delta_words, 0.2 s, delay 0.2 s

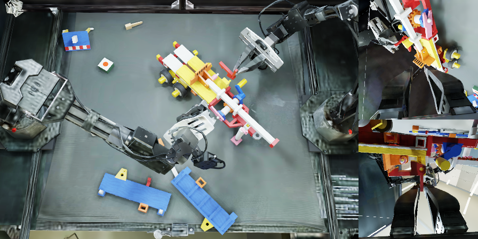R 171 851 475, -74 12 -67, 68 10 -73, 4. L 60 827 353, 41 47 79, -66 74 -10, 20. Camera 993, 0 93 35, 100 0 0

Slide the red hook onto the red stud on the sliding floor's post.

R left 7 down 3 near 7 tipaway 0 close 4 L right 0 tipaway 0 close 1
